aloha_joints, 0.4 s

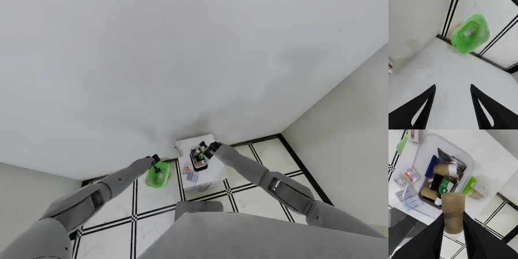R joints -25 -23 61 67 -26 -52 9, 511 -58 143, 15 16 -98, 73 -68 0, 33. L joints 21 44 -68 -59 -66 -4 29, 475 404 70, 32 13 -94, -61 78 -11, 71. Torso joints -65. Base. Camera 160 58 1074, 54 -1 -84, 0 -100 0
[0.368, 0.761, -1.185, -1.038, -1.157, -0.064, 0.508, 0.79, -0.428, -0.402, 1.069, 1.171, -0.459, -0.900, 0.157, 0.37, -0.065, 0.000, 0.000, 0.000]

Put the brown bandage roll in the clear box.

[0.407, 0.797, -1.231, -1.189, -1.221, -0.133, 0.588, 0.80, -0.379, -0.318, 0.973, 1.148, -0.644, -0.948, -0.090, 0.31, -0.065, 0.000, 0.000, 0.000]
